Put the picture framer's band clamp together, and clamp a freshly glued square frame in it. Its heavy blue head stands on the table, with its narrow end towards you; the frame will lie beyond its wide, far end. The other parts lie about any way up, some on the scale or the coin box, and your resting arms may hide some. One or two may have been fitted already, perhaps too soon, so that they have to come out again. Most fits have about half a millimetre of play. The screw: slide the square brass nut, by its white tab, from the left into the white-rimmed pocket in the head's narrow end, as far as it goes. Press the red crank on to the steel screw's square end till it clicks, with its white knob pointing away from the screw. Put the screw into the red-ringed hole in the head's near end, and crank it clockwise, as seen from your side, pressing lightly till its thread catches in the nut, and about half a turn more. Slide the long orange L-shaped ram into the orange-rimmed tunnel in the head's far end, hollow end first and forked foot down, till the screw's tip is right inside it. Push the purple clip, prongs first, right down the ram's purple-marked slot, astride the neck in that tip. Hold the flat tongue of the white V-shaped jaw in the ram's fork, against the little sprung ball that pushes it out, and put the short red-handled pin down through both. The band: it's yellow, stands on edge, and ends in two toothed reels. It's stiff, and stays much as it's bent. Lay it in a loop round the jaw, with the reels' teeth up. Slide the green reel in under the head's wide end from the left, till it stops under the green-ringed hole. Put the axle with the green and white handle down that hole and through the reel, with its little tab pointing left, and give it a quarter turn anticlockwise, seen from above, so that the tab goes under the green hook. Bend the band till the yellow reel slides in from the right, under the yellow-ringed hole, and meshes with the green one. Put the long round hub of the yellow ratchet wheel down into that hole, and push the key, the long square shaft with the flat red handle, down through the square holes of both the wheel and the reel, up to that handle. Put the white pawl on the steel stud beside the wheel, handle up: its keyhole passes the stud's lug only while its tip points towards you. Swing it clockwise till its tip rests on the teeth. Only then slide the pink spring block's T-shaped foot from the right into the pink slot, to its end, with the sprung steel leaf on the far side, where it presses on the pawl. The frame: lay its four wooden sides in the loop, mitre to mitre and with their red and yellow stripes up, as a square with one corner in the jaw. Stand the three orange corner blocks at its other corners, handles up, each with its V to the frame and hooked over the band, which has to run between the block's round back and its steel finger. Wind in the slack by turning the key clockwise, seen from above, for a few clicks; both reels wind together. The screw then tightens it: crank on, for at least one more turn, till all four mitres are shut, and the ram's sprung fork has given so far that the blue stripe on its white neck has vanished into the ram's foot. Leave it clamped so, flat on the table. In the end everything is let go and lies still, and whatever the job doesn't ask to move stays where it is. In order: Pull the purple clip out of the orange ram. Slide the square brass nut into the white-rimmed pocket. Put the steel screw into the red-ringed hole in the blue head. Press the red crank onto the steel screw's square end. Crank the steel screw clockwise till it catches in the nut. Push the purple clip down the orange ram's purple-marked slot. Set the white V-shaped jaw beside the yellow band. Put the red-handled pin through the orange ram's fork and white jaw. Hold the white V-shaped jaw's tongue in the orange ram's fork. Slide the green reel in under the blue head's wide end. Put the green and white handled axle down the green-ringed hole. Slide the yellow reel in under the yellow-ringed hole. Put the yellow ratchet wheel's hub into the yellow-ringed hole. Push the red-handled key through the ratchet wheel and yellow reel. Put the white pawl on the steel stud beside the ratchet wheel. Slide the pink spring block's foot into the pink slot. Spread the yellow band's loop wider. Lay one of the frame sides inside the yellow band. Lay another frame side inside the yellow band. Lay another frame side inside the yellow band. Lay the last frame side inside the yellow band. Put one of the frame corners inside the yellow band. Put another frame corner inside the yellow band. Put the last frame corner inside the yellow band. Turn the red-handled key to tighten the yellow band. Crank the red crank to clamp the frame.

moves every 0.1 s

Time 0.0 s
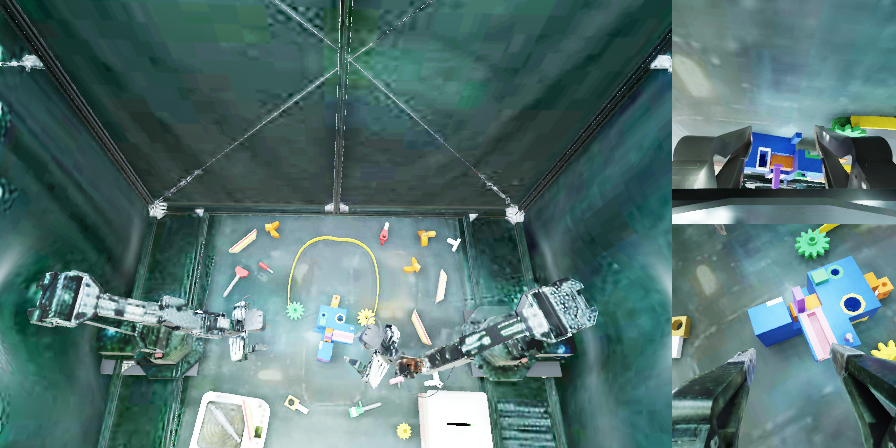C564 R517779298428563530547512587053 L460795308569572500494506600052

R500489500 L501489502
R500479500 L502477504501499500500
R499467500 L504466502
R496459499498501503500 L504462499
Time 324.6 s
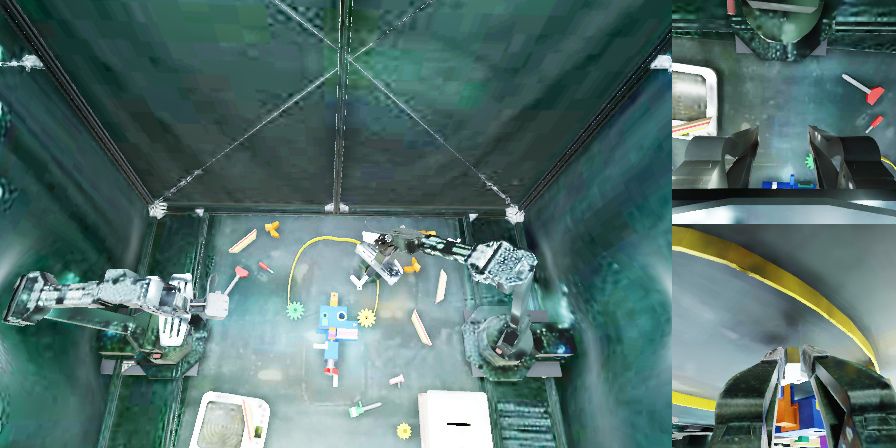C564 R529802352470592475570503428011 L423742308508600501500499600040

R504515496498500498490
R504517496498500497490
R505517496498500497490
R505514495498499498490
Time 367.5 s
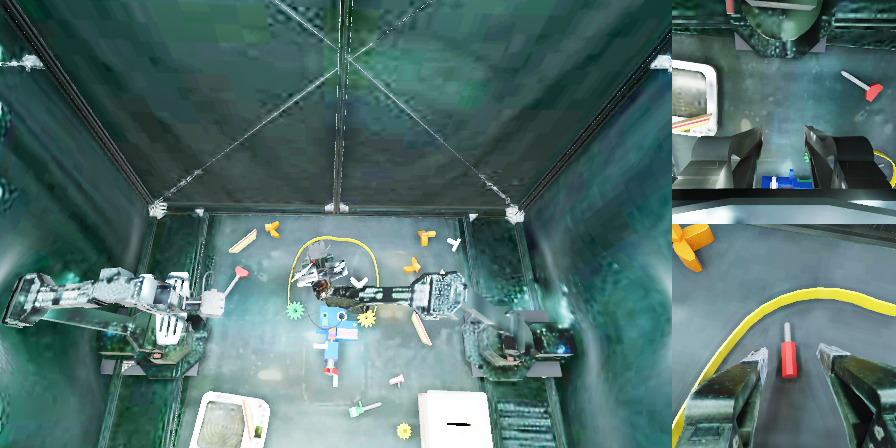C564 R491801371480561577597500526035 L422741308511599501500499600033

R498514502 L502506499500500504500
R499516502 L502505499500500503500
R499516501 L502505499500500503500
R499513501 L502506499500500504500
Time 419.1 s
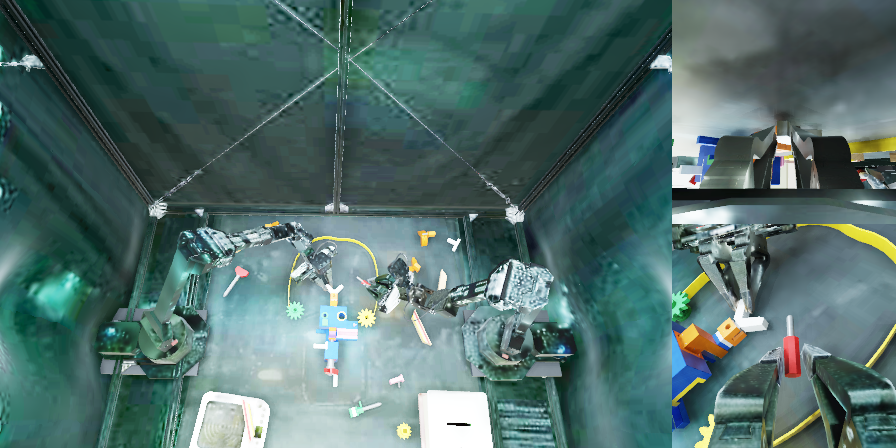C564 R530797348422548541560536572011 L503805345549561438578501563010

R489497511483513504490
R489497510483513504490
R488496510483513504490
R488495509483513505490
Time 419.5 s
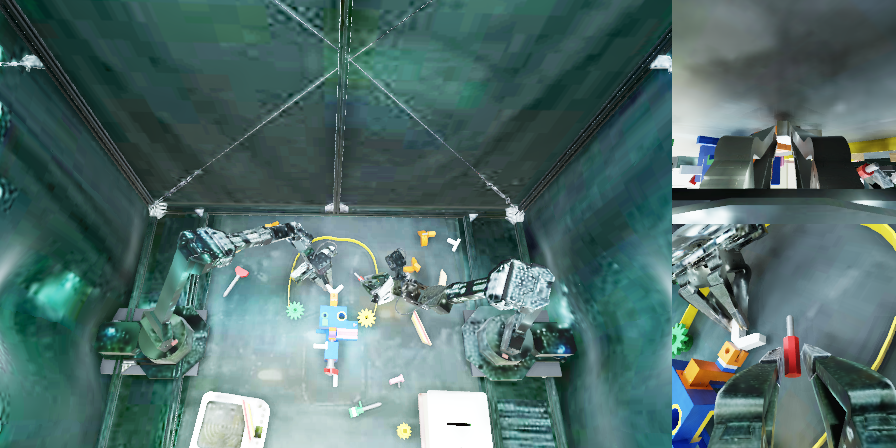C564 R527798350427554542568552551011 L503805345549561438578501563010

R489494509483513505490
R489493508484513505490
R489492507484513505490
R488492506484513505490
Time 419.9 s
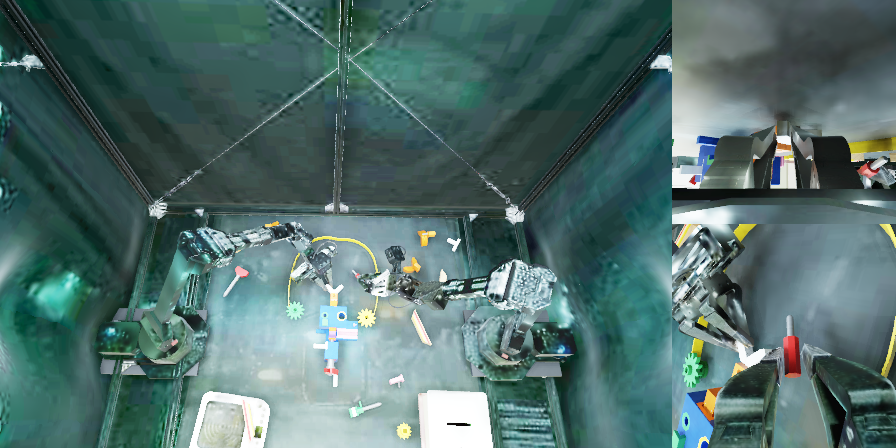C564 R525798352431560541572564527011 L503805345549561438578501563010

R487491505484513505490
R488490504483513505490
R487489503483512506490
R488489503484512506490
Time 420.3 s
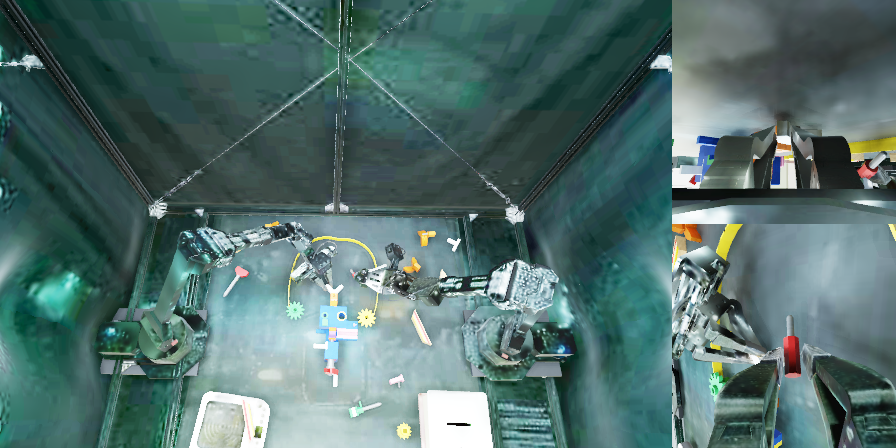C564 R522797353435565538571571500011 L503805345549561438578501563010

R487488503484512505490
R487488502484513505490
R487487502484513505490
R487486501483513505490
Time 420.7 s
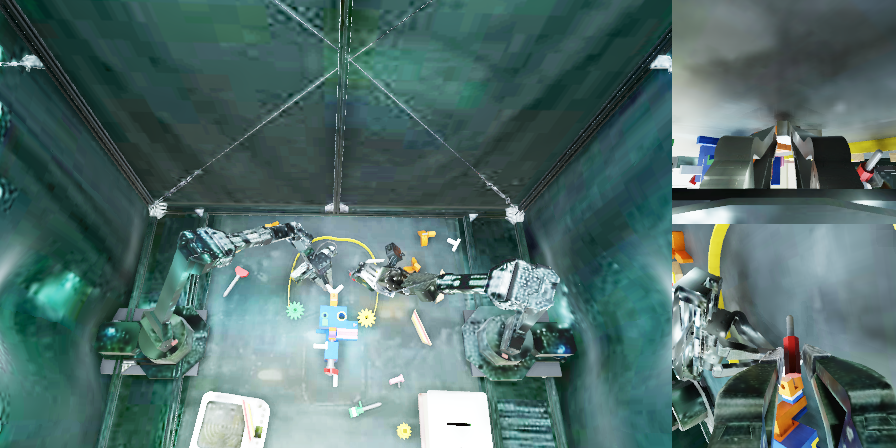C564 R520796353438570534566571474011 L503805345549561438578501563010

R487485500483512506490
R487485499483512506490
R487484499484512505490
R487483498483512505490
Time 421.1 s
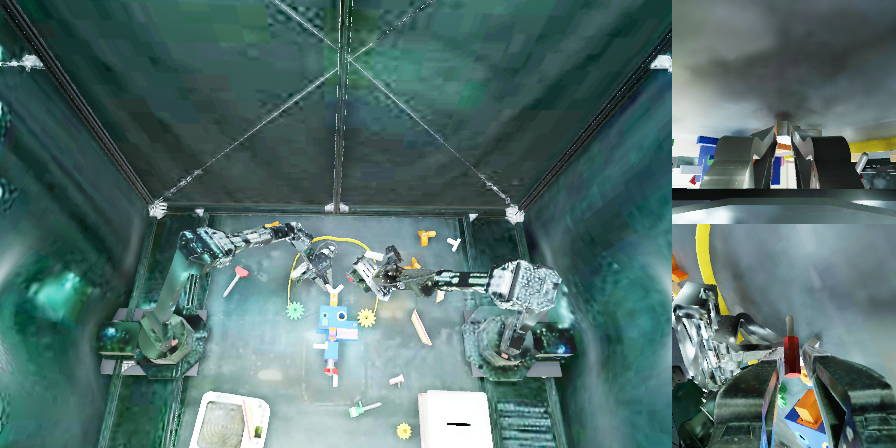C564 R517794351439575528556565448011 L503805345549561438578501563010

R487482498483512505490
R487482497483512505490
R487482496484512504490
R486480495484512504490
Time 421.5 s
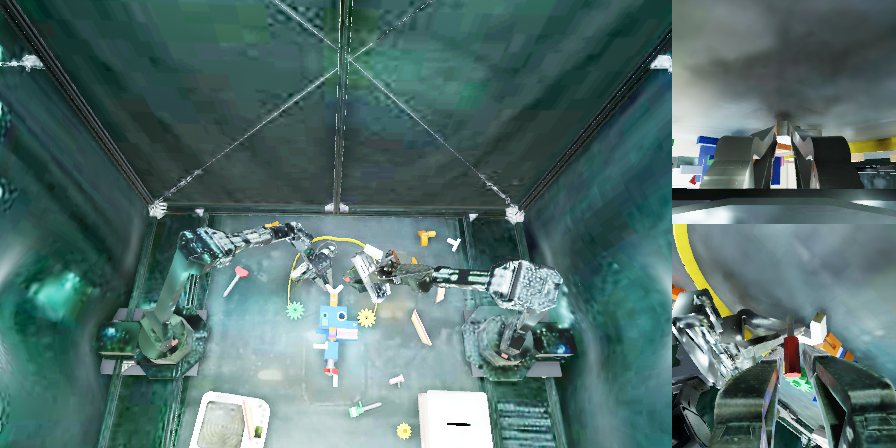C564 R514791349440578521545554429011 L503805345549561438578501563010

R487480494484511504490
R487480493483510504490
R487479492483511504490
R487479492482511504490
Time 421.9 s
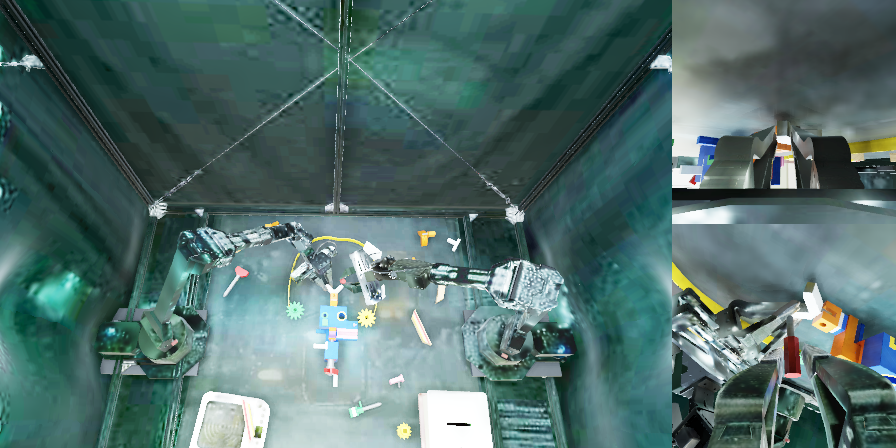C564 R511788346441580511531535411011 L503805345549561438578501563010

R487478492482511504490
R487479490482511503490
R488480490482511503490
R488484490483510503490
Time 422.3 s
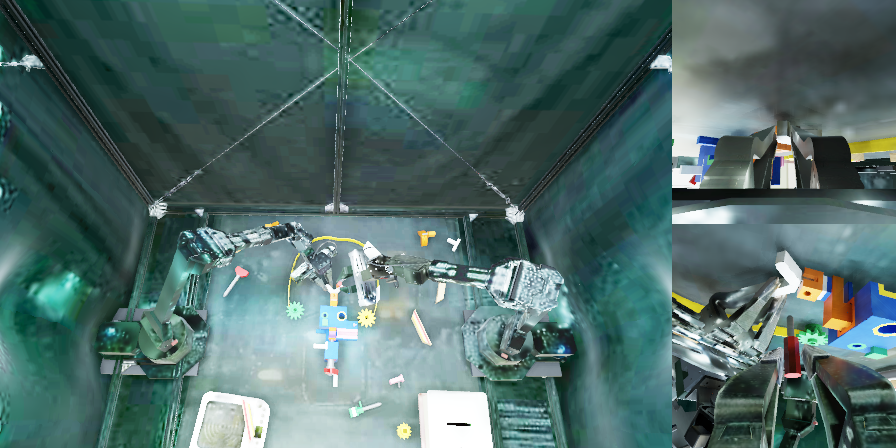C564 R509784342441581502519516403011 L503805345549561438578501563010

R489488490484509502490
R491496495489505502490
R494502498495502501490
R495505501
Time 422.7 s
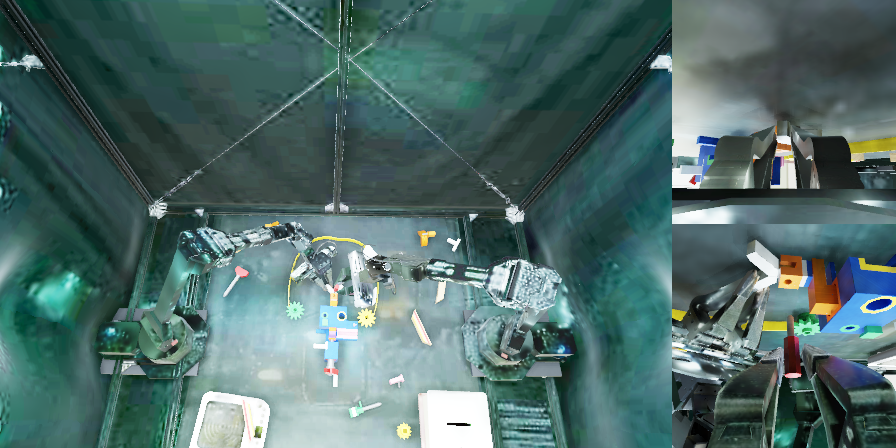C564 R507784339440580495511502401011 L503805345549561438578501563010

R496505501
R496505500499500501490
R497506499
R499507499
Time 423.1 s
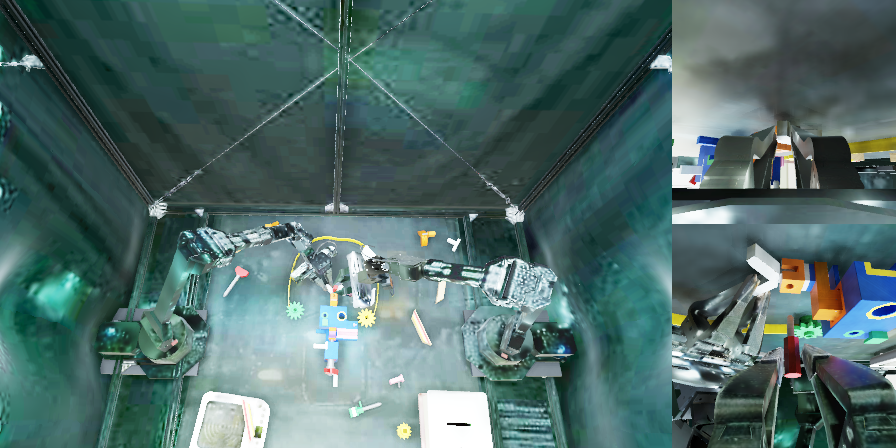C564 R506786340439579495510502401011 L503805345549561438578501563010

R499505500
R499503500
hold
hold
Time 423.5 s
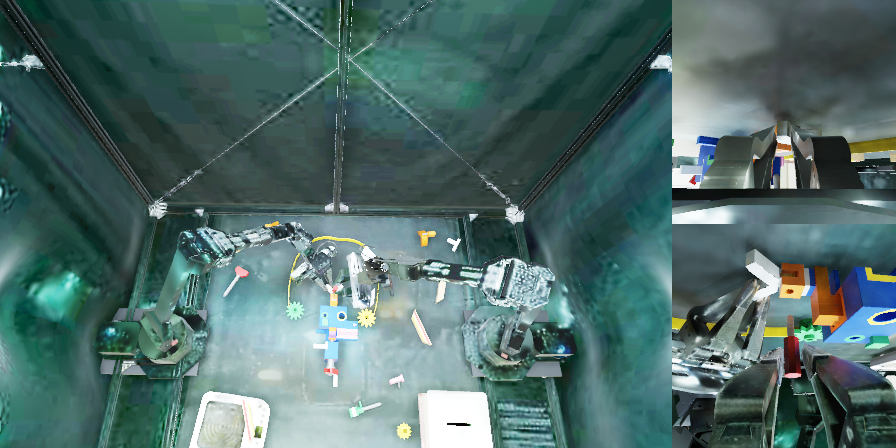C564 R506787340439579495510501401011 L503805345549561438578501563010

hold
hold
hold
hold
R500502500500500497490
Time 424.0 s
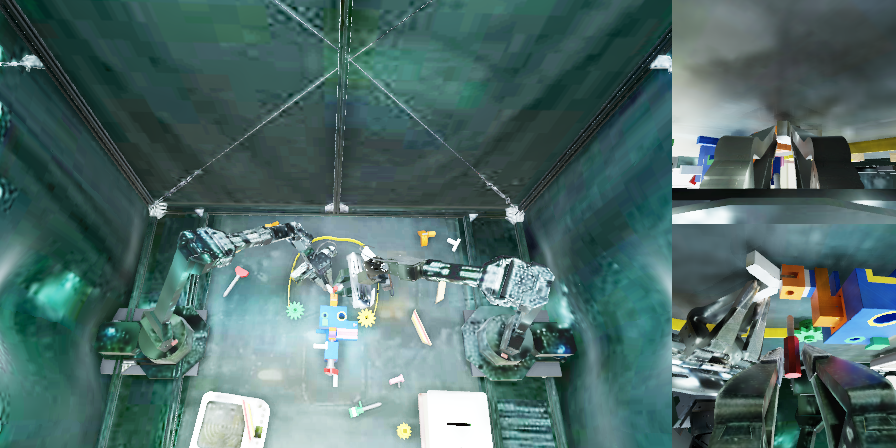C564 R506787340440580495510501401011 L503805345549561438578501563010

R499505500501500493490
R498504500501500494490
R497504498502499494490
R497505496501499492490
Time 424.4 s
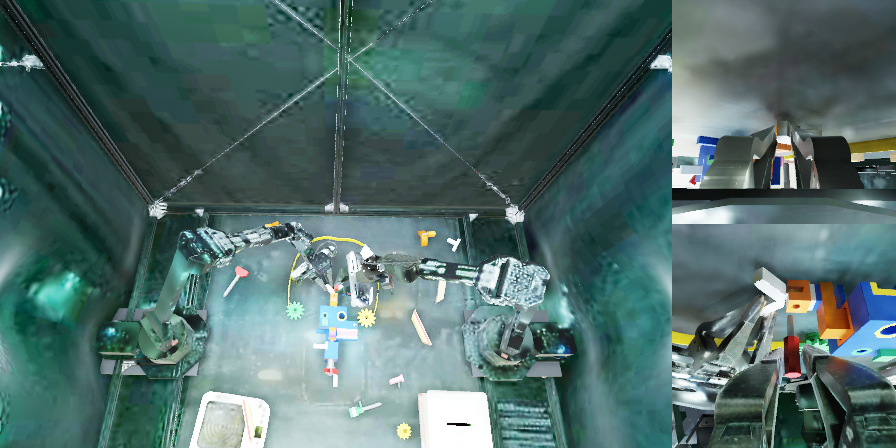C564 R507790341447584496508501400011 L503805345549561438578501563010

R497504495501498493490
R497501495501498496490
R496499496
R496498496
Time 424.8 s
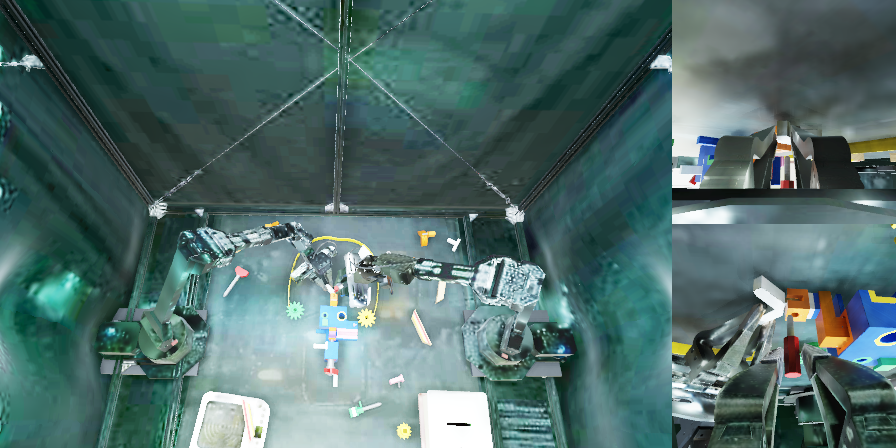C564 R507791341451587496509501400011 L503805345549561438578501563010

R496497495
R496497495
R496497496
R496497496
R496497496
R496497496
R497498496
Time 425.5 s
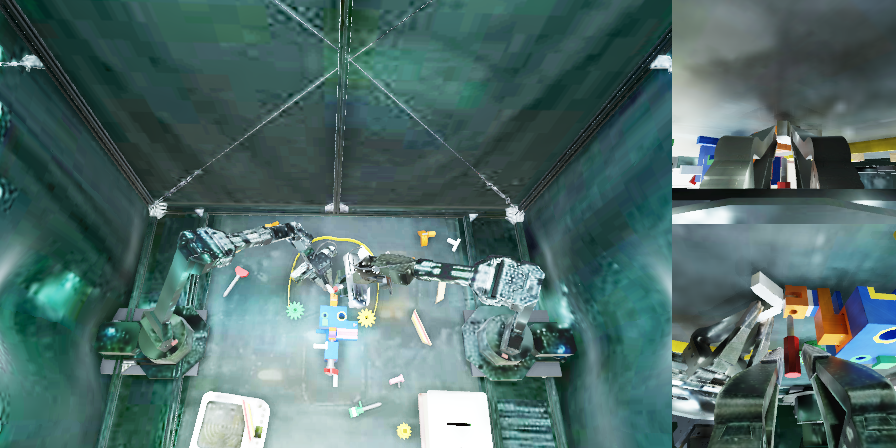C564 R506791341451587496510501400011 L503805345549561438578501563010

R498498498
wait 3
R499501499
R499503499
R499503499
R500503500
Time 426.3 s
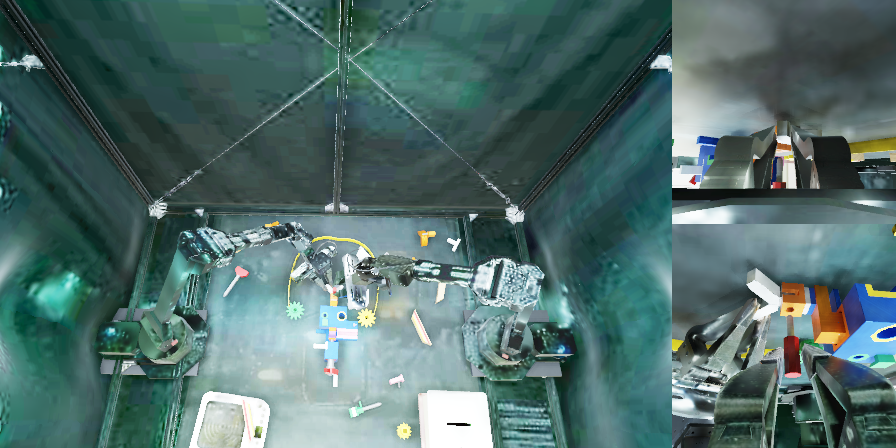C564 R505791340451587496510501401011 L503805345549561438578501563010

R500502499
R500502499
R500502499
R501502500
R500502500
R501502500
R501502500
R501502500
R501502500
R501502500
R501502500
R501505500
R501507500
R502509500
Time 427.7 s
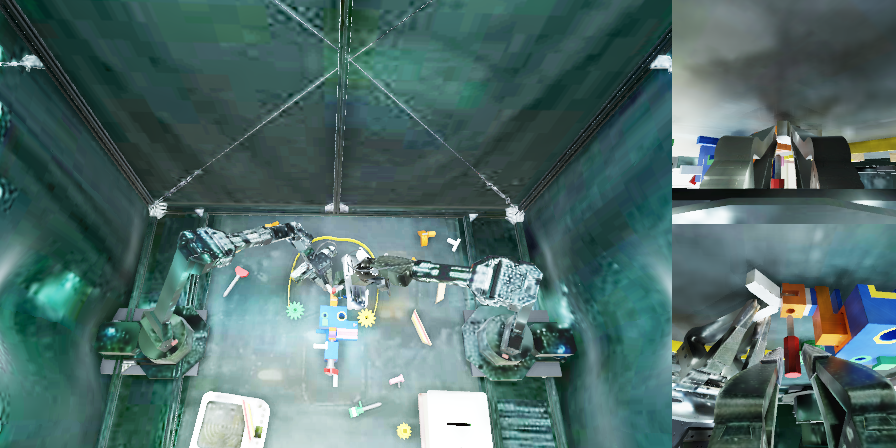C564 R505792340450587496510501400011 L503805345549561438578501563010

R502509500
R503507500
R503505499
R503504500
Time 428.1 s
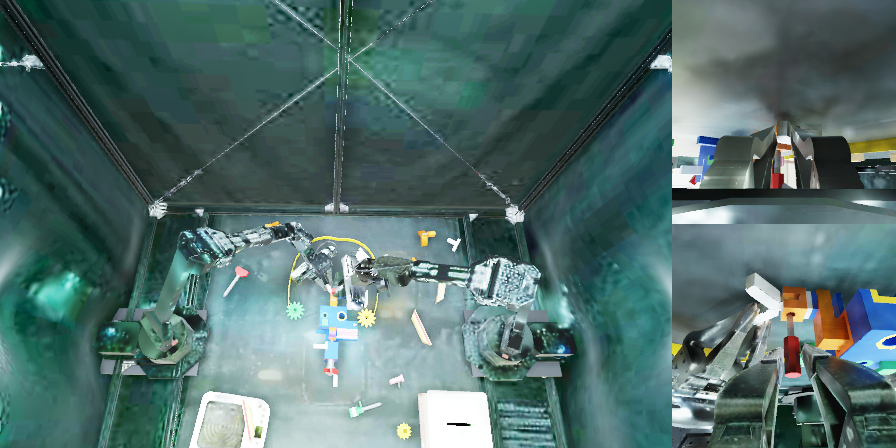C564 R505793340450587496510501400011 L503805345549561438578501563010

R503504500
R503504500
R503504500
R503504500
R503504500
R503504500
R503504500
R503504500
R503504500
R503504500
R502503500
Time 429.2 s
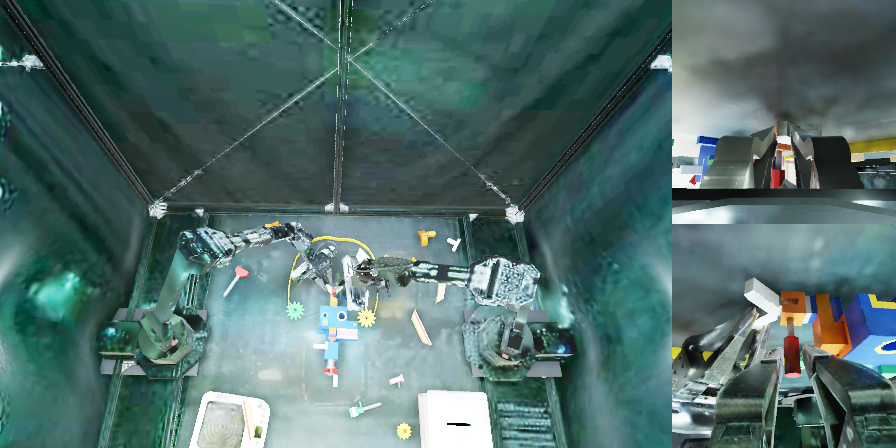C564 R505794340451587496510501400011 L503805345549561438578501563010

hold
hold
hold
R501504500
R501507500
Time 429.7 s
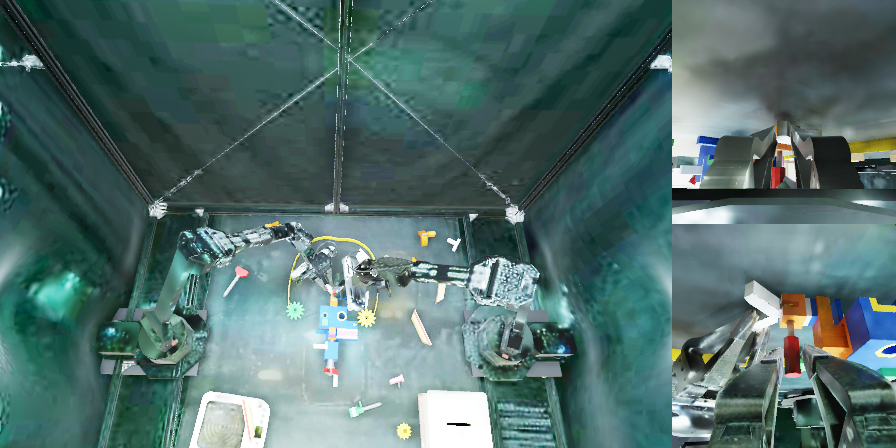C564 R505795340451587496510501400011 L503805345549561438578501563010

R501508501
R501508500
R501509500
R502512500
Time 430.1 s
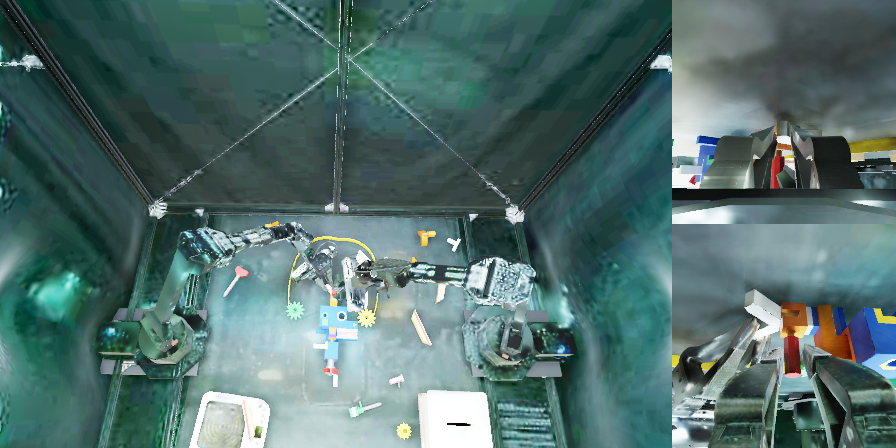C564 R505797340450587496510501400011 L503805345549561438578501563010

R501508500
R501504501
R501502501
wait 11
R501501500
R500500500
hold
hold
hold
hold
hold
R500500500501500500514
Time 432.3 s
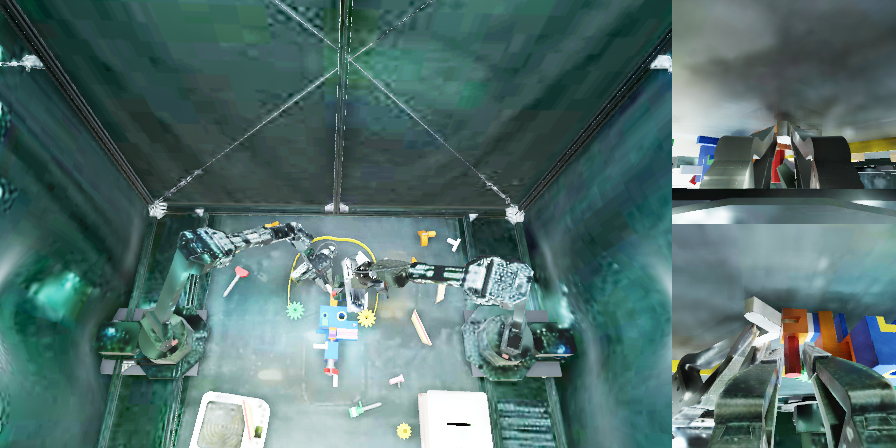C564 R505798340450587496510501400011 L503805345549561438578501563010

R500500500501500500510
R500499501500500500506
R498495501
R497494501
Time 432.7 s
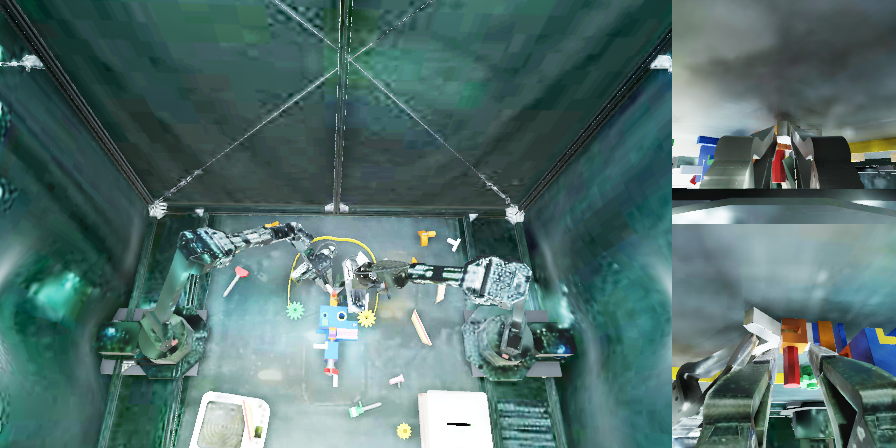C564 R506800339452588496511501401020 L503805345549561438578501562010

R496493501
R496493501
R497494501
R497494501
R496493501
R496493501
R497494501
R497494501
R496493501
R496493501
R497494501
R497494501
R496493501
R496493501
R497494501
R497494501 L500499500500500501514
R496493501 L500500500500500501513
R496493501 L500500500500500501510
R497494501
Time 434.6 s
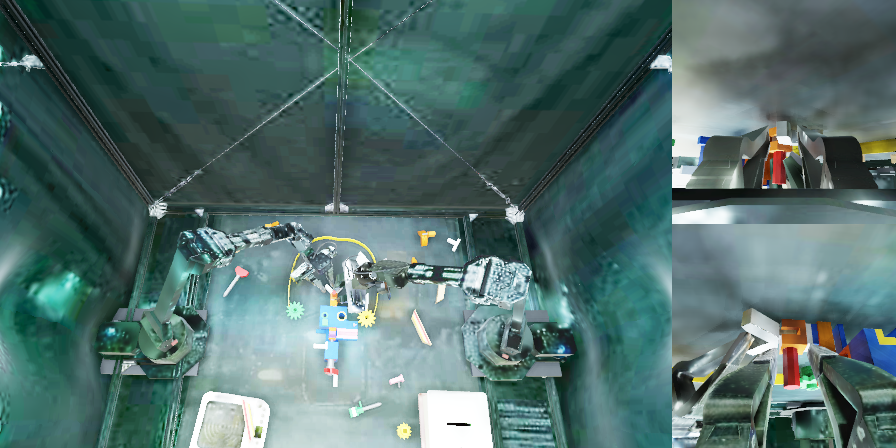C564 R506800339452588496511501401020 L502805345549561438578502563022

R497494501
R496493501
R496493501
R497494501
R497494501
R496493501
R496493501
R496493501
R497494501
R497494501
R497494501
R497494501
R497494501
R497494501
R497494501
R497494501 L498490503
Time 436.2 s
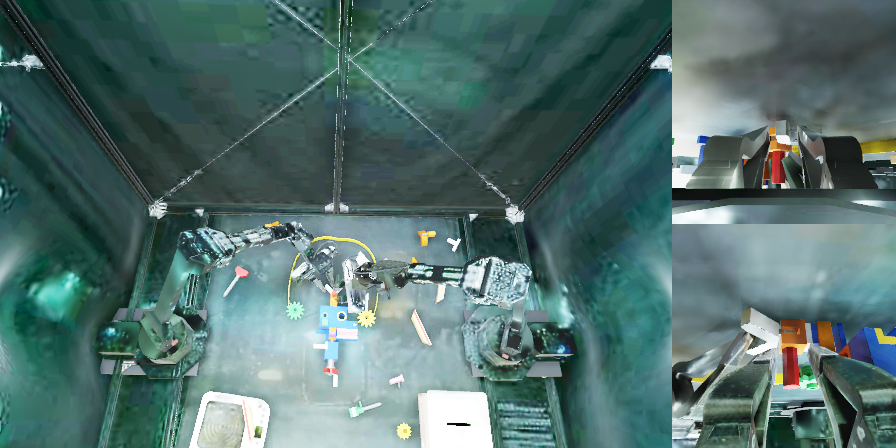C564 R506800339452588495510501401020 L503805345549561438578502563022

R497494501 L496479506
R497494501 L493472505501499502500
R497494501 L491471504501498504500
R497482501 L489476499502495509500
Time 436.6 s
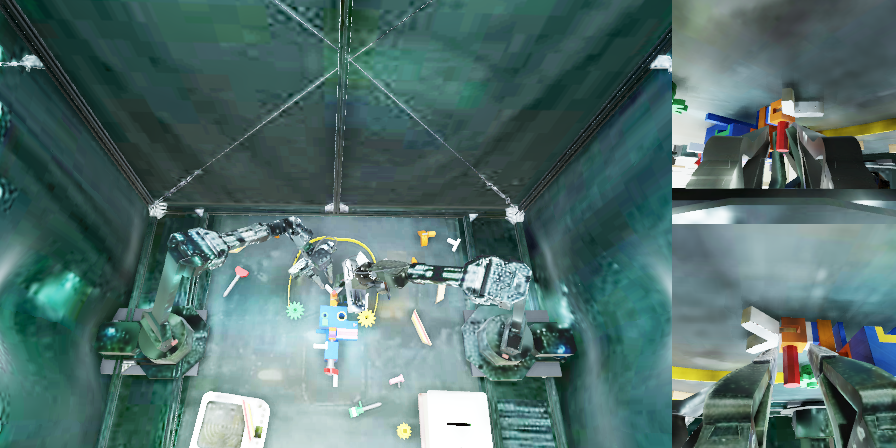C564 R506800339452588496510501401020 L501797346547562438578504563022

R498471501 L486482492503493514500
R498471506504498501504 L483489487504491517505
R499477511508495501500 L483494481505492517505
R500488519513493502507 L483498481505491517500
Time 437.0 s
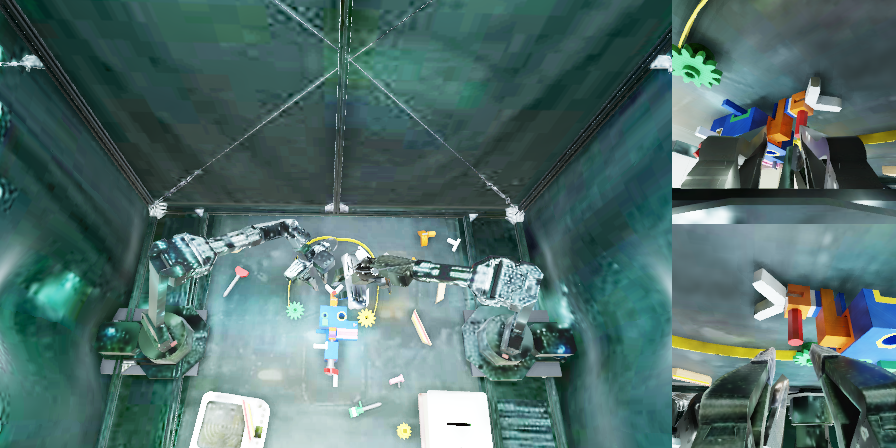C564 R505791341451587499514506401024 L496791342540574446567516572026

R501494525517491502505 L483500483506489516500
R501498528519489502505 L482502485507488515500
R502500527520488501500 L482503486508488514500
R502501526520488500500 L481504487509487513500
